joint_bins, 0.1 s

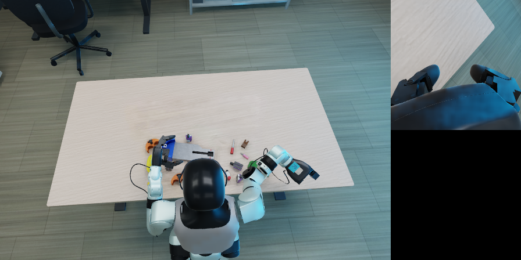R joints -53 -20 -61 18 -41 83 -68, 170 -452 147, 10 -60 -79, -65 -64 40, 44, tips -13 55 128, -13 107 126, -47 42 56. L joints -6 16 8 -34 -2 20 -6, 276 103 224, 29 -96 -5, 88 25 40, 94, tips 19 25 124, 20 135 130, 46 40 54. Camera -112 27 1105, 47 -1 -88, -5 -100 -2

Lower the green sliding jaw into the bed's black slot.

118 135 120 132 113 129 136 133 128 128 128 128 128 128 128 128 128 128 128 128 128 128 128 128 255 128 128 128 128 128 128 128 128 128
